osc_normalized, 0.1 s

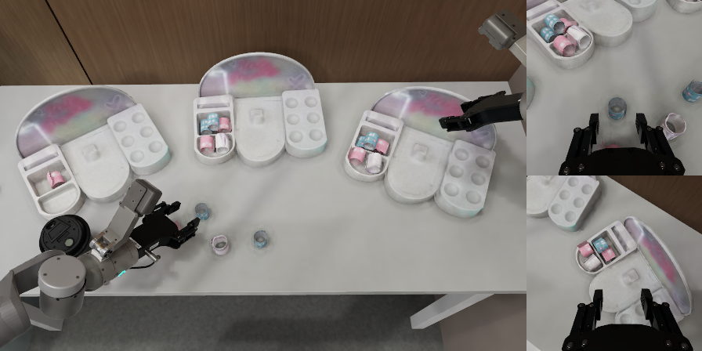R 547 -348 229, 47 33 -82, 57 -82 -1, 45. L 443 129 63, 65 -55 -54, -65 -76 -1, 45. Camera 122 -23 833, 46 0 -89, -1 -100 -1

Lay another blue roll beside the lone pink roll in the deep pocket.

[0.000, 0.000, 0.000, 0.000, 0.000, 0.000, -0.26, 0.004, -0.001, -0.004, 0.000, 0.000, 0.000, -0.26]
